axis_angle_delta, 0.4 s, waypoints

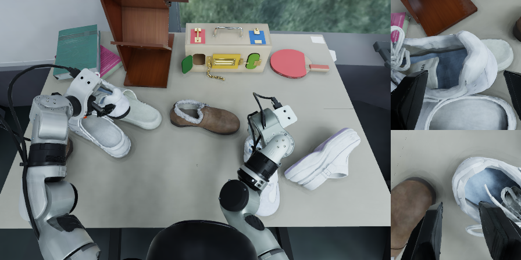R 392 -155 117, 37 -17 -92, -82 -53 -23, 34. L 434 286 186, 69 -22 -69, -49 -84 -22, 68. Camera 89 6 688, 47 3 -88, 7 -100 0

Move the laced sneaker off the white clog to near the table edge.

right position: 1.2 -3.6 0.5; rotation: -0.79 -0.59 0.16 8.2; gripper: 3.4
left position: 0.2 -0.3 0.2; rotation: 0.47 -0.20 -0.86 0.6; gripper: 6.9
